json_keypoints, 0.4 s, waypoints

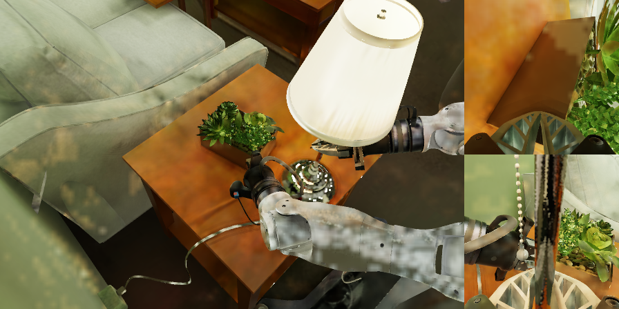R 472 108 183, 69 65 -33, 69 -72 2, 12. L 602 208 66, 79 -38 -48, 44 -20 88, 0. Camera 239 580 849, 43 -37 -82, -65 -76 0
{"right": {"points": [390.2, 30.4, 221.9, 461.4, 120.1, 182.4, 483.6, 96.9, 182.9]}, "left": {"points": [507.3, 254.0, 124.3, 606.3, 206.3, 75.2, 597.6, 210.3, 57.7]}}

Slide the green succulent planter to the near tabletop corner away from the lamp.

{"right": {"points": [390.5, 31.7, 224.1, 466.1, 117.7, 186.8, 480.0, 103.3, 187.1]}, "left": {"points": [502.2, 245.1, 121.6, 599.9, 195.4, 71.8, 591.2, 199.8, 54.3]}}
